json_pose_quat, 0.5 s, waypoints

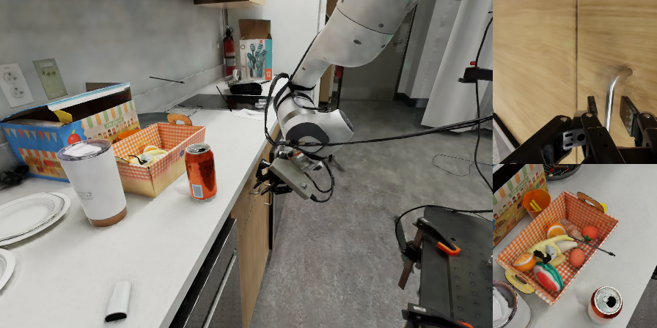R 650 -102 84, 66 10 -74, 71 21 67, 29. Camera 301 501 547, 49 -73 -47, -84 -54 -3
{"arm": {"position": [0.650, -0.102, 0.084], "rotation": [0.246, 0.570, 0.739, 0.261], "gripper": 0.029}}

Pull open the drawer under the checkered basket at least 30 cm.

{"arm": {"position": [0.646, -0.103, 0.084], "gripper": 0.000}}
